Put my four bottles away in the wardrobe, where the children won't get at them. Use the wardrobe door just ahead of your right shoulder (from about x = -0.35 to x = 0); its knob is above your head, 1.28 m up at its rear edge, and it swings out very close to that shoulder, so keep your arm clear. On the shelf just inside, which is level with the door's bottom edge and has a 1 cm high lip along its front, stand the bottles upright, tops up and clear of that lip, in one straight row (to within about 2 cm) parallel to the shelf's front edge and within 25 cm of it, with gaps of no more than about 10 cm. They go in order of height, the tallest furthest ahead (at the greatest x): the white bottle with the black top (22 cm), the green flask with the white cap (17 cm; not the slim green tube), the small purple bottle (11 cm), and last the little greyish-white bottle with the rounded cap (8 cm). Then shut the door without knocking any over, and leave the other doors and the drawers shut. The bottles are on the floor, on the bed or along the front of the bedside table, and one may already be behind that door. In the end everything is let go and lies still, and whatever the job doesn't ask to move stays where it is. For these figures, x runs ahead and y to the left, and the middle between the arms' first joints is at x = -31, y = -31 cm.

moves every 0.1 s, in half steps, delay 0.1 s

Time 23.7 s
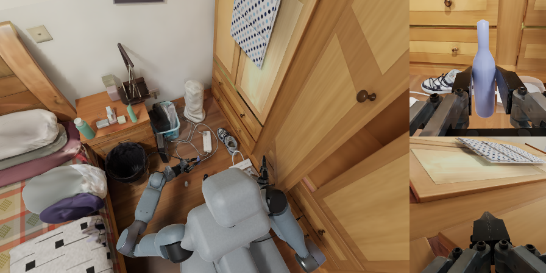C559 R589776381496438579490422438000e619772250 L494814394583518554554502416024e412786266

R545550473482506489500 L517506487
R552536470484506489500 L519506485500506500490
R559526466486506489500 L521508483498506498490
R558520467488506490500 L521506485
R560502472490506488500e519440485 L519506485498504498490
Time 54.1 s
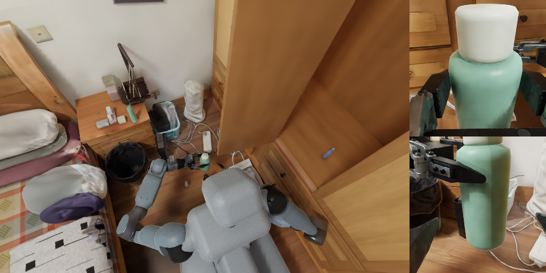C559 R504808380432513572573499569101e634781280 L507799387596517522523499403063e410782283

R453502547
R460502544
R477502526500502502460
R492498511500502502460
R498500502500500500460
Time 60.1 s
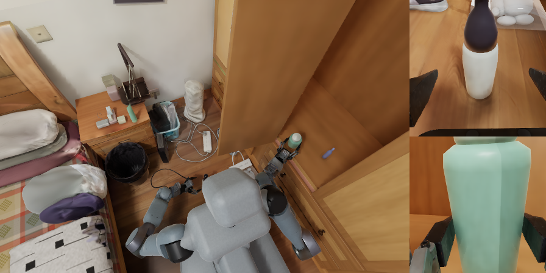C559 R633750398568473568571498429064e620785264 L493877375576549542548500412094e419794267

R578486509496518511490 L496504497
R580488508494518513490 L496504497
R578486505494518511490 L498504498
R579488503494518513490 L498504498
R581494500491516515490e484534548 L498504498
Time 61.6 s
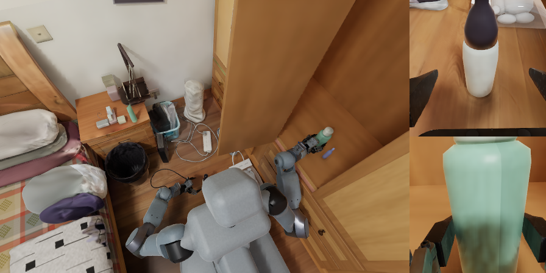C559 R671758401586510549550500413064e619796286 L492877375576550542548500412094e420794267

R509512497e512492502
R506512501498504502490e516490501
R506510499
R504506499
hold
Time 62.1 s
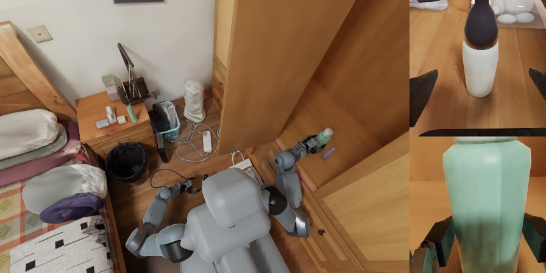C559 R672761401587512547547499412064e620795287 L492877375576550542548500412094e420794267

hold
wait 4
L522516514
L544532526
L537522523
L530524526
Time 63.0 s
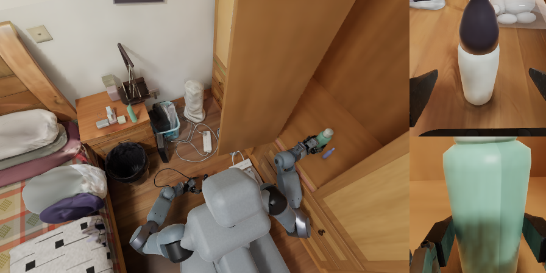C559 R673761401588512547547499412064e621795286 L499882377577549541547499412094e424797271

L535534532499498504500
L536522525
Re510492500 L519514518
Re513490498 L509514518
R500500500500500500520 L510506514502498500460
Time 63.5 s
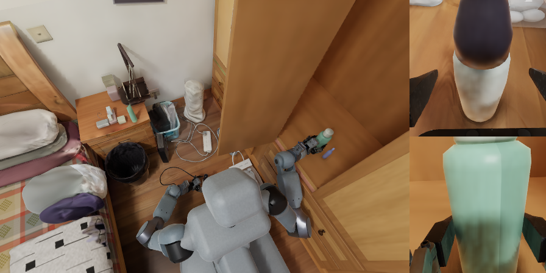C559 R673761401588512547547499412064e621795286 L506887382576551541548499412094e430800276

R500500502500500500520 L501500508502498500460
R500500502500500500518 L495500503500498500460
R500502500500500502506 L497500504500500500460
R500504500 L498500502500500500460
L498500502500500500460
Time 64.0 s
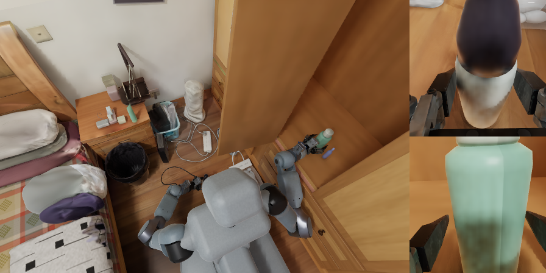C559 R673761401588512547547499412082e622794286 L507887383576550542548500413054e431800277

L498500502500500500460
hold
L498476502
L498452502
L504454503
L511454504
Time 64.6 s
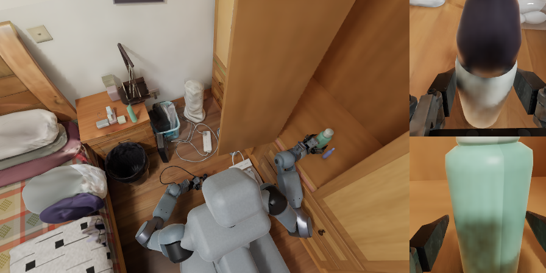C559 R673761401588512547547499412082e622794286 L505884383575552542549500413054e428799275

L508458501
L504456503
L506460503
L506466503
L506472501
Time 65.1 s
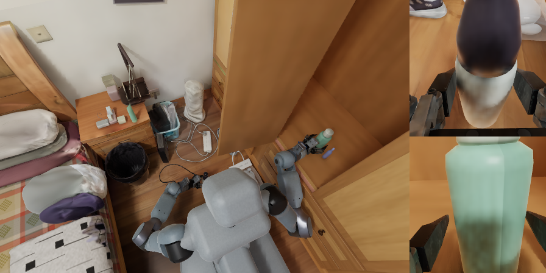C559 R673761401588512547547499412082e622794286 L506875383575551542549500413054e425797273

L506476501
L506476503
L506476503
L504476501
L504482501
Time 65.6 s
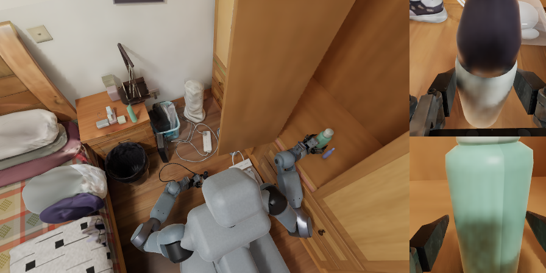C559 R673761401588512547547499412082e622794286 L506872383575551542549500413054e424796272

L504488503
L504490503
L504490501
L504490503
L504492503
L504494501
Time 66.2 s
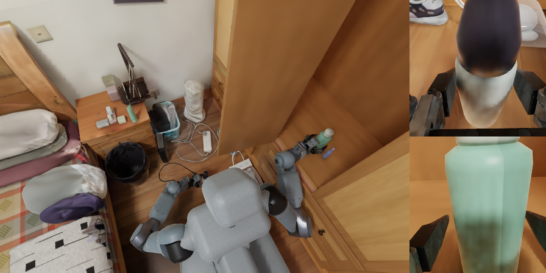C559 R673761401588512547547499412082e622794286 L506871383575551542549500413054e423796272

L504496501
L502496500
hold
hold
hold
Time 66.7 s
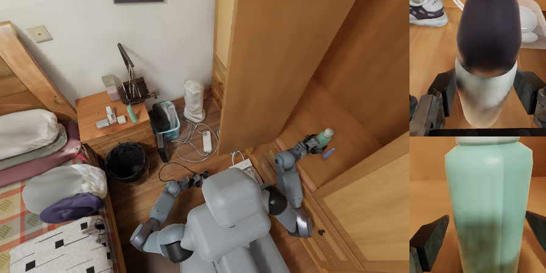C559 R673761401588512547547499412082e622794286 L506870383576550542548500413054e424796273

hold
R480498488 L516478513503504496490
R457496478 L532456526505508493490
R445498480 L538446537508508491490
R440498485501494496500 L536448539505508493490
R437494487504494490500 L534448536505510493490
R439500487502494488500e466512472 L534448536505508493490
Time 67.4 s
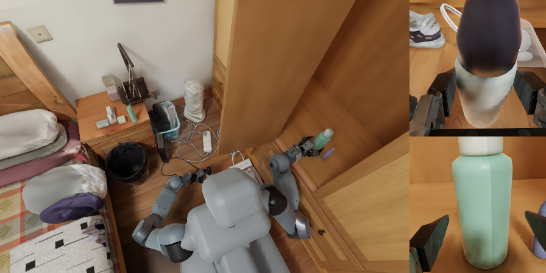C559 R662757395588507546547499412082e619795282 L515858389582543537541500409054e426797279

R445498501503490484500e468508464 L535450534505508493490
R449496512505486483500 L537448533505508493490
R455496515505484483500 L535446532507508493490
R457498513503482482500e499478449 L535446530507508493490
R456498511501480482500e495474444 L537446531505508493490
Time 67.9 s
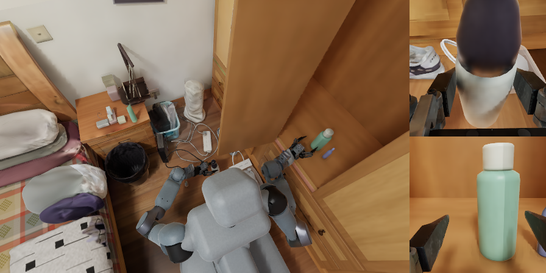C559 R652753396584491554554497416082e618792274 L524847396587536533535502406054e429797288

R460502507501482484500 L537446531505508493490
R457502505501480484512 L538446529505508493490
R453506504499478484512 L540446527505508493490
R455510502497480483509 L540446525505508493490
R452514498496478485500 L541446521505510493490
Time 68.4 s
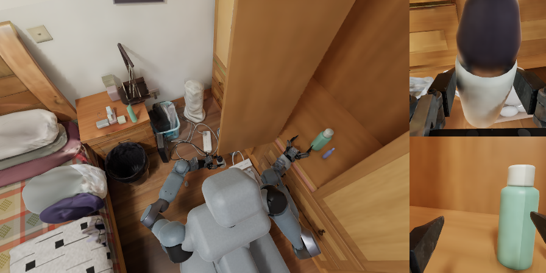C559 R641751396570475567567488426094e621781261 L535832402592528527527504404054e434796298

R448520495496476485500 L543446520507510493490
R451520491495478485500 L543448520507510493490
R449528489492478488500e527426464 L545450512506510491490
R444532486490476488500e528422468 L547450508505510493490
R444532486490476488500 L548452506505510493490
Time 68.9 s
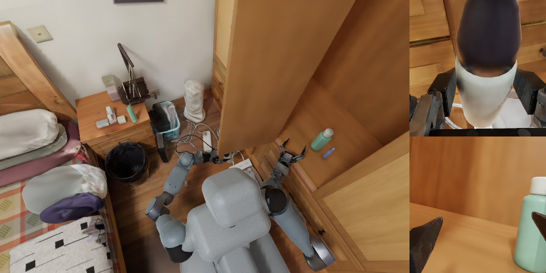C559 R629753394551469580578477441094e626765251 L547819405596520519518508402054e439794306

R442540486490476490500 L529470507503506496490e503482531
R438550485489476492500 L507494505e491482519
R442552486487478494500 L495506503
R443554488487480496500 L497504504
R441556490489480496500
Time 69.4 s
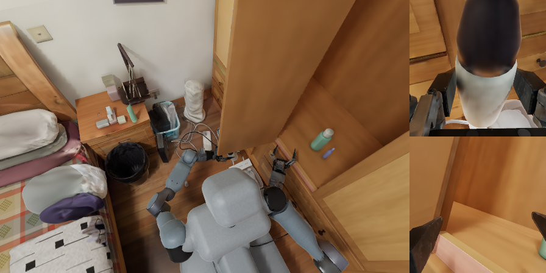C559 R614762391532471590585467459094e630752247 L551815405597518517515509402054e440791311

R443558490489480496500
R444558492487480496500 Le488486510
R442560494486480498500 Le486484510
R442558494488482498500 L496504499
R444558496488484498500
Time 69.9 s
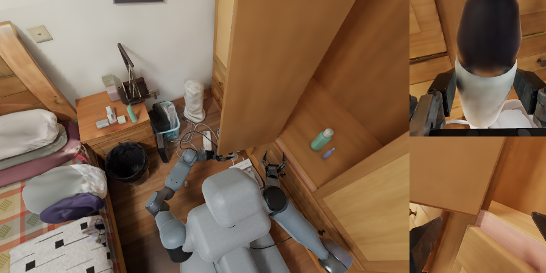C559 R600774389515478596589460477094e633749248 L551815406597519517516509402054e438790312

R443558500488484500500
R443556500490484500500
R443556502490484500500
R442560504488484500500 Le488484510
R443556502488484500500 Le486484512
